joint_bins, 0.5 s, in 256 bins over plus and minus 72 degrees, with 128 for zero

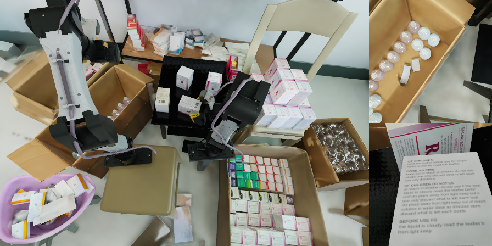R joints -32 89 27 -46 -65 -105, 198 -129 67, 38 84 -39, 90 -44 -8, 94. L joints 12 77 99 -84 7 10, 278 222 315, 47 -2 -88, 0 -100 2, 94. Camera -202 -8 790, 41 -8 -91, -9 -99 4

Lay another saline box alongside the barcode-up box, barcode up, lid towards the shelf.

121 110 149 91 157 123 255 128 128 128 128 128 128 255
